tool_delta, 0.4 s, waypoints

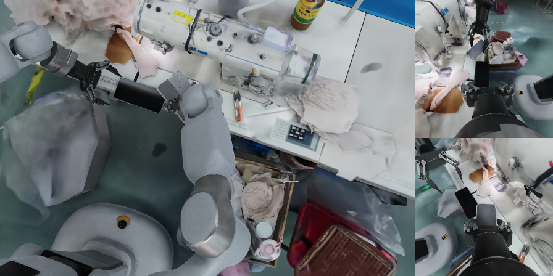R -94 1156 307, -27 91 31, 78 1 63, 77. L -289 1146 320, 56 80 -20, -33 0 -94, 96. Camera 1211, 0 99 15, 100 0 0

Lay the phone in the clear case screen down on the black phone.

R533457509516500462459 L454549411500500500501
